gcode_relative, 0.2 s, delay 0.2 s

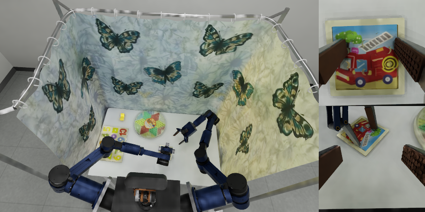R 437 -171 78, -40 65 -65, 85 53 -1, 75. L 373 -97 15, 35 -4 -94, -12 -99 -1, 62. Camera -146 -44 1390, 57 2 -82, 6 -100 2

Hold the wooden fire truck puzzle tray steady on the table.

T2 G91 G1 X2.6 Y-3.9 Z0.0 A0.0 B0.0 C-1.7 S61.0
